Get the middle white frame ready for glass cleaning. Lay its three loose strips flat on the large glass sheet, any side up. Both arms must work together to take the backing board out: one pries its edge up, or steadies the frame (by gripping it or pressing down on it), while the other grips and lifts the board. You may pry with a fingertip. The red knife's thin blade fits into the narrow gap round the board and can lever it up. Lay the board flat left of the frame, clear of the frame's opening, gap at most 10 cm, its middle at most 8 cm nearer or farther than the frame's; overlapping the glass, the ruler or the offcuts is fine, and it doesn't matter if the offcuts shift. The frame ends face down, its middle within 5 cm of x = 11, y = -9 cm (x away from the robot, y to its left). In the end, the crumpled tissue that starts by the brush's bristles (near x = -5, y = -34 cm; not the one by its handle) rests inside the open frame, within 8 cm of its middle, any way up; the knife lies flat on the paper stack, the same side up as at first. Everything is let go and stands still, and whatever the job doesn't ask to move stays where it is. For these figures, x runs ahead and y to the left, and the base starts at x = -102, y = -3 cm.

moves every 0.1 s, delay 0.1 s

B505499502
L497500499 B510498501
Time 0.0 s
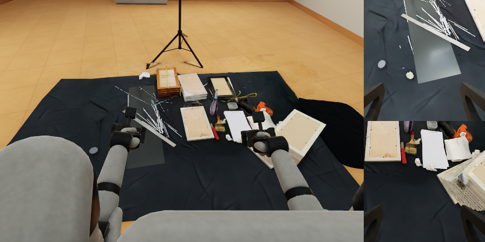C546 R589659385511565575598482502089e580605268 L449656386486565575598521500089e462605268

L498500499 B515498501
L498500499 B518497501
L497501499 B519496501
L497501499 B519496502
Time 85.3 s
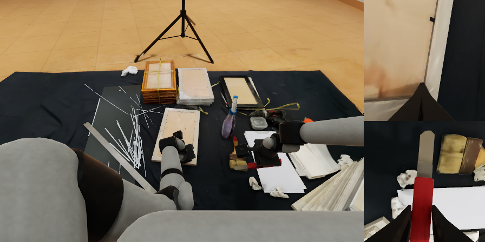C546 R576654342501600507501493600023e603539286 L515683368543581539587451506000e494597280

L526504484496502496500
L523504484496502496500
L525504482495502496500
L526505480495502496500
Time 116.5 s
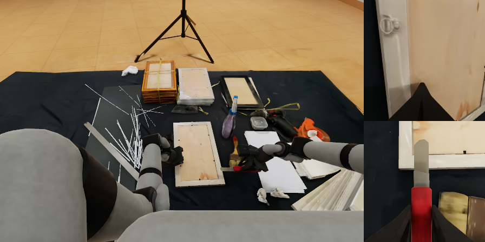C546 R564670346446584498496500600023e597563288 L504683362551582527584446505000e481599280

R501501500 L501502499
L501502499
L500502499
L500502499
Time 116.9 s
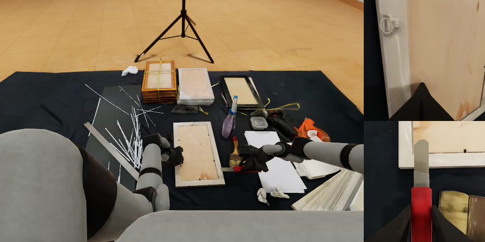C546 R564670346446584498496500600023e597563288 L504683362551582527584446505000e481599280

L501502499
R498496500501500492490 L500502499
R496491500501500485490 L500503499
R491483505502500483490 L501503499
R491481512504500483490 L501503499
R490483510504499482490 L500503499
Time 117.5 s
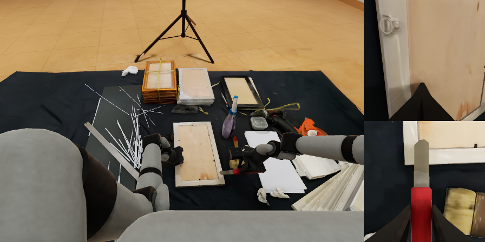C546 R562668344465594498497501600023e598556289 L504683362551582526584446505000e481598281

R487488505502499482490 L500503499
R481490504502499483490 L500503499
R477489507503498483490 L499503499
R479489507503498483490 L500503498
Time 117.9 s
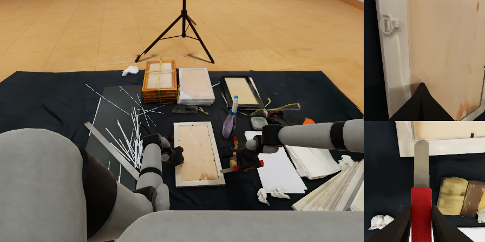C546 R561664345492600500499500600023e594550293 L504683362551582526584446505000e481598281

R480491505502498483490 L500503499
R479491505502498483490 L499503499
R478492504502498483490 L499503499
R478494503501498482490 L500503499
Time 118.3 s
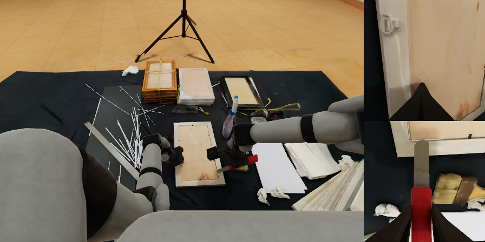C546 R555661345518598503498497600023e584550299 L504683362551582526584446505000e481598281

R481495503501499482490 L500503499
R479495503501499483490 L500503499
R478495503501499483490 L500503498
R483498502501499490490 L499503498
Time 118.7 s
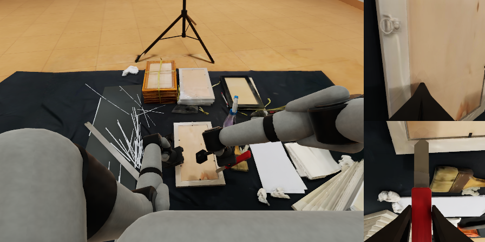C546 R551659346543590505497496600023e568553304 L504683362551582526584446505000e481598281

R483500500500499492490 L499503499
R488501499500500489490 L499503499
R490501500500501489490 L499503499
R483502499500499495490 L499503499
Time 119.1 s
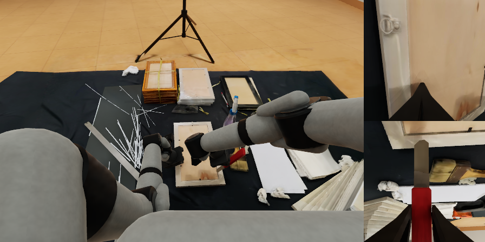C546 R548658346557582506496496600023e555556304 L504683362551582526584446505000e481598281

R487503500500499497490 L499503499
R493505499500500496490 L499503499
R494506499500501495490 L499503499
R492506498500501495490 L499503499
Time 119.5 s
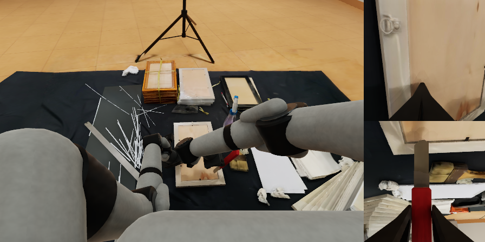C546 R545660346563578506495495600023e547559303 L504683362551582526584446505000e481598281

R489504498 L499503499
R492502498 L499503499
L499503499
L499503499
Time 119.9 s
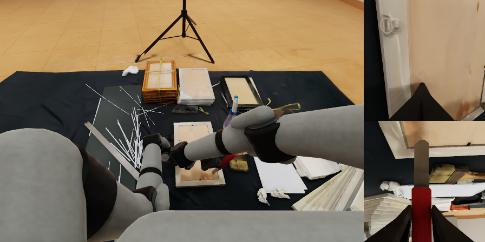C546 R542661346565576506495496600023e543561301 L504683362551582526584446505000e481598281

L499503499
L499503499
L500503499
L499503499
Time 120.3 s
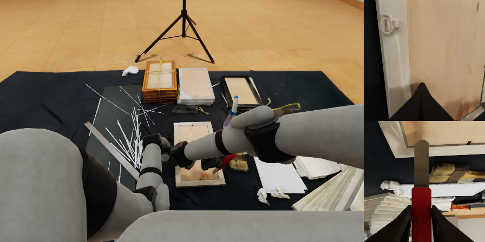C546 R542661346565576506496496600023e543561301 L504683362551582526584446505000e481598281

L499503499
L499503499
L500503499
L499503499
L499503499
R505503499 L499503499
R509504499 L499503499
R510504499 L499503499
R511504500500500501490 L499503499
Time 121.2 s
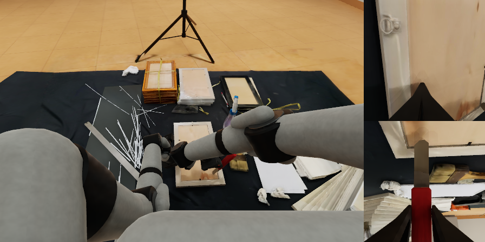C546 R543661346565576506495496600023e543561301 L504683362551582526584446505000e481598281

R508503500 L499503499
R506502500 L499503499
R505502501 L500503499
R506504501 L499503499
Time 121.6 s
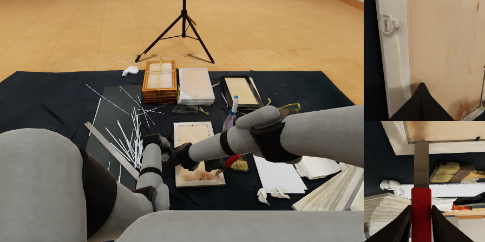C546 R546662345565576506495496600023e546561302 L504683362551582526584446505000e481598281

R505503501 L499503498
R502502500 L499503499
R499502500 L499503499
R498502501 L500503499
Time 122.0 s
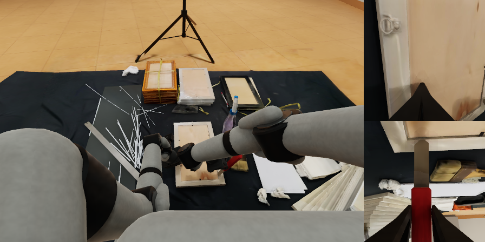C546 R548662345565576506496496600023e547562302 L504683362551582526584446505000e481598281

R499501501 L499503499
R498501501 L499503499
L499503499
L499503499
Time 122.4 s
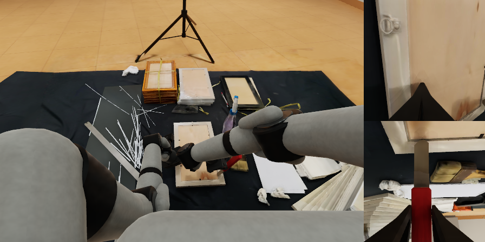C546 R548663345565576506495496600023e547562302 L504683362551582526584446505000e481598281

L500503499
L499503499
L499503499
L499503498
L499503499
R502504500 L499503499
R505506500 L499503499
R506505500 L499503499
R507505499 L499503499
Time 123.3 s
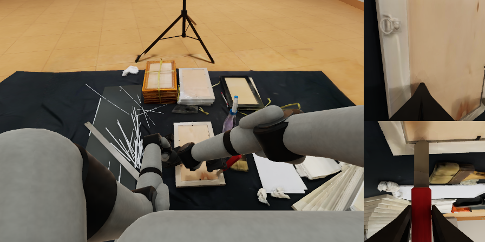C546 R548663345564577507495496600023e547562302 L504683362551582526584446505000e481598281

R505504499 L499503499
R503504499 L499503499
R502505499 L499503499
R501505500 L499503499
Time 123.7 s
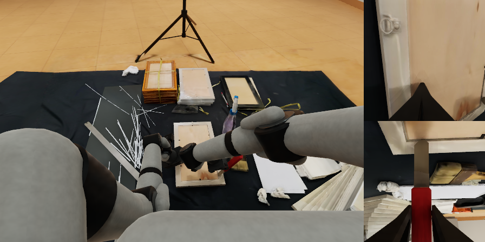C546 R549664345564576506495496600023e548562302 L504683362551582526584446505000e481598281

R500505500 L499503499
R500505500 L499503499
R498505497500499500490 L499503499
R497505495501498501490 L499503499
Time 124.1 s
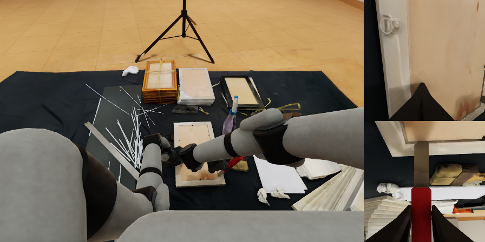C546 R549665345564576506495496600023e548563301 L504683362551582526584446505000e481598281

R495505496501497502490 L499503499
R493506497500497503490 L499503499
R493507496499497502490 L499503499
R493508495499497501490 L499503499
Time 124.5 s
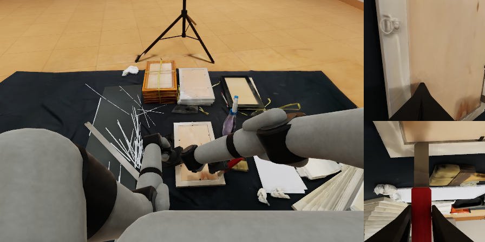C546 R549665345563577509493494600023e549563302 L504683362551582526584446505000e481598281

R494508495499497501490 L499503499
R495508494 L499503499
R495508494 L499503499
R494508493 L499503499
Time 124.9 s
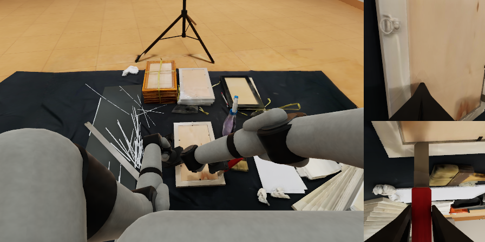C546 R549665346563577510492493599023e550563302 L504683362551582526584446505000e481598281

R494508493 L499503499
R495508494 L499503499
R495508493 L499503499
R495508493 L499503499
R495508493 L499503499
R495508493 L499503499
R495508493 L499503499
R495508494 L499503499
R495508493 L499503499
R496508492503493503490 L499503499
R497509491508487504490 L499503499
R498511487512490508490 L499503499
R503512484514497511490 L499503499
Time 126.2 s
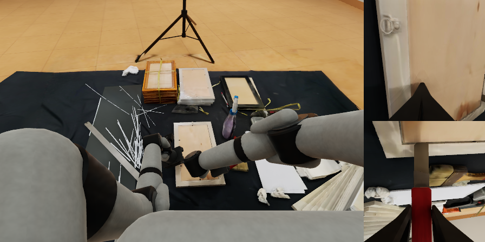C546 R550665345559577523484483597023e556564301 L504683362551582526584446505000e481598281

R503513484510502511490 L499503498
R501514486505504509490 L499503498
R500513487502505508490 L500503498
R499513486502504508490 L499504498
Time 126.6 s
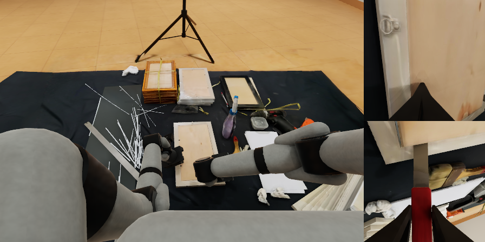C546 R552667342550580533491467594023e570570297 L504683362551582527584446505000e481598281

R499513486498508509490 L499503498
R498512487494513511490 L500503498
R499511491490511513490 L500503498
R500511494487507515490e511486505 L499503498
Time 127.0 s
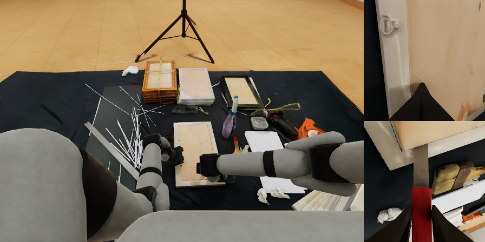C546 R553668341544586527508467594023e576572295 L504683362551582527584446505000e481598281

R500510497489501514490e511482505 L499503498
R498509498492496512490 L499503498
R498509497493494510490 L499504498
R497509497493493512490 L499503498
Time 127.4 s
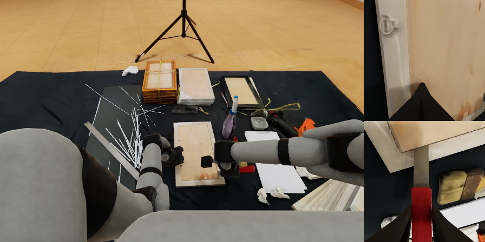C546 R555670343529594516514479597023e581565296 L504683362551582527584446505000e481598281

R496509498493492513490 L500503498
R495507496494493511490 L500503498
R494505495496496505490 L499504498
R495504495498498501490 L499504498
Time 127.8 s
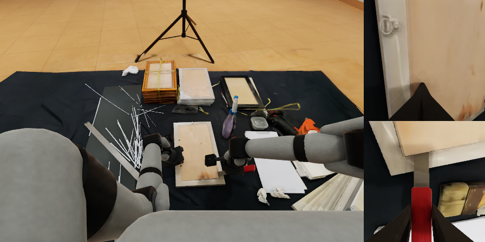C546 R555672344514598512509487599023e586562295 L504683362551582527584446505000e481598281

R494504495 L500504498
R494504495 L500504498
R494504495 L499504498
R495503495 L500504498
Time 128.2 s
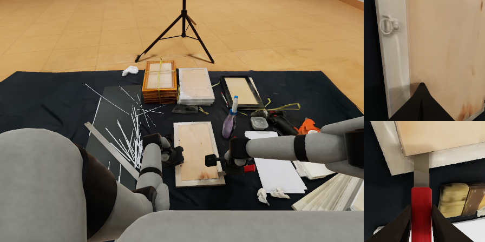C546 R555672344514598512508487599023e586561295 L504683362551582527584446505000e481598281

R496503496 L500504498
R496503496 L499504497
R497503496 L499504497
R497503497 L499504498
R498503497 L499504498
R498503497 L500504498
R498503497 L499504498
R499503497 L499504498
R499503497 L499504498
R499502498 L500504497
R499502498 L500504497
R499502498 L499504498
R499502498 L499504498
R499502498 L499504498
R499502498 L499504498
R500502498 L500504498
R500502498 L499504498
R499502498 L499504498
R500502499 L500504498
R500502498 L499504497
R500502498 L499499499
R500502499 L499494501
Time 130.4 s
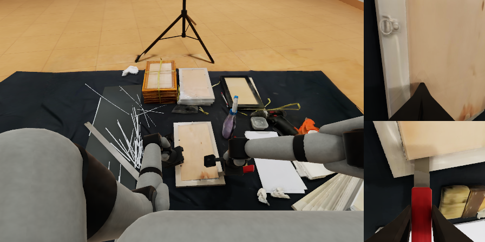C546 R554672344513598512507487599023e586562295 L504683362551582527584446505000e481598280

R501502499 L499487501
R504499503 L499481504
R505499507499498505490 L497474507503498494535
R505501510497495512490 L495469507504496488535
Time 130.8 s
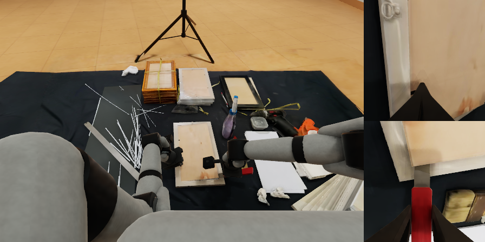C546 R551673342510599509505490599023e586562295 L503681359552582524583445507004e481600277

R509500514497495513490 L488474500504496485536
R520498518498496511490 L481481495504495484516
R517498519498495513490 L477486492503495485506
R515498517499495513490 L479488493503496486500
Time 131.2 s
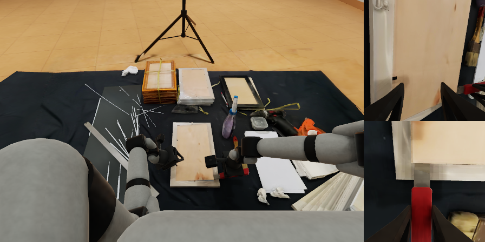C546 R549675342487599501496499600023e590561293 L499673356566569529570429510043e477604271

R516500513500498508490 L487489499504497491500
R515502508500500507490 L489488502504498493500
R511501509501500508490 L492486503504498492500
R514500509501501507490 L491486504504498492500
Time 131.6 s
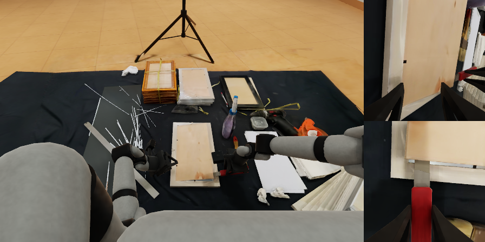C546 R550675345471596497491500600023e592562292 L494672352574559532559420512043e472606266

R514500508501501505490 L489488503503498494500
R513500508501501503490 L494489505503498496500
R512499508500501507490 L497490508503499498500
R512498509500501512490 L499490509503500499500
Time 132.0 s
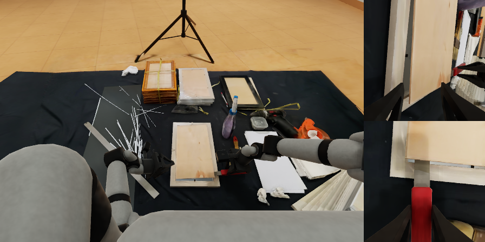C546 R551675345461592496490500599023e593564291 L491671349577554534553416513043e469607264

R512497508500502512490 L500490510503500499500
R510497504499502511490 L500490510503500500500
R507495504499502508490 L500490511503500500500e494499502
R509494506500502504490 L500493508e493500501
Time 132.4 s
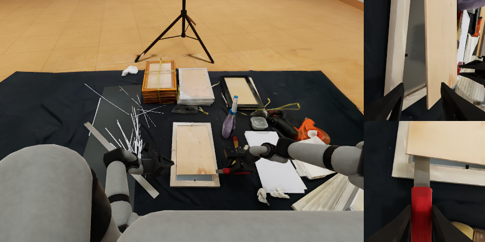C546 R553674346446584494490501600023e593568289 L491670350577553535552415512043e469607264

R507495507 L497498505
R508496509
R509498508 L502500501
R508498507
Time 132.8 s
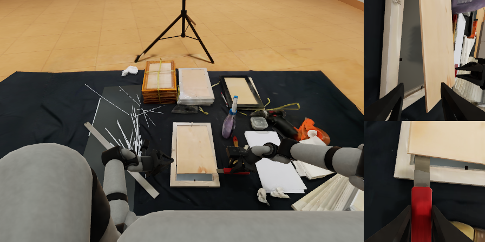C546 R553673346443582493490502599023e593568289 L491668351577552536552415511043e468606264

R508498507
R508498507
R506498506
R504499504
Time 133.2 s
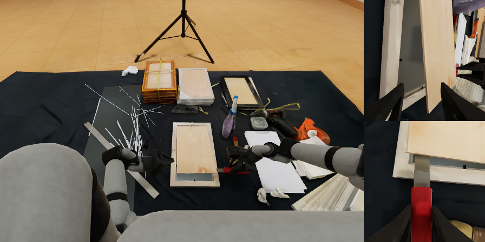C546 R554673346443582493490501600023e593568289 L491668351577553536552416511043e468606264

R503499504
R501500503
R501500502
hold
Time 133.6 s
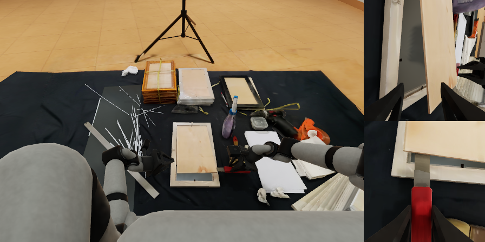C546 R554672347443582494491501600023e593568289 L491668351577553536552416511043e468606264

hold
hold
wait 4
L503501508499504498500
L506500516498507497500
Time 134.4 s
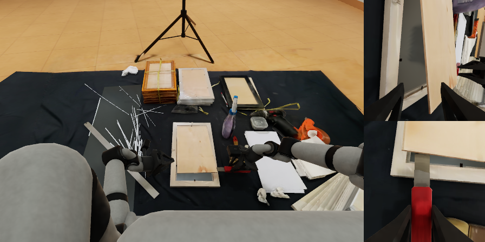C546 R554672347443582494491501600023e593568289 L491669351578553535552416511043e467606266

L514499518499505498500
L521501515500501498500
L524503507
L521505501
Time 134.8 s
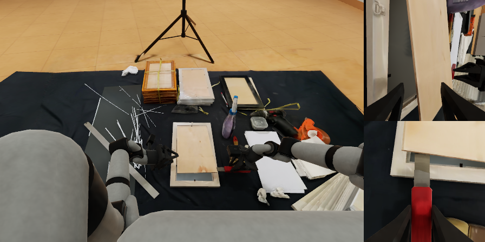C546 R554672347443582494491501600023e593568289 L497669357581550530549414510043e466601274

R501504500500500498490 L511497501501500500487
R501507500501500496490 L507492500502500499487
R500507501501500495490 L506490499502500497478
R498508499500499494490 L507489497501500497486
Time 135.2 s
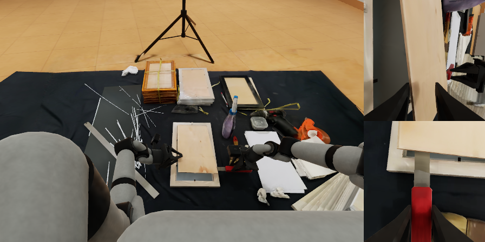C546 R556674348446584496493500600023e593568289 L501667358581549531549413508026e469602273

R499508500501499494490 L507488498502500496477
R497507501501499495490 L506490499502500496485
R495504500 L503496498
R495502499 L503498499
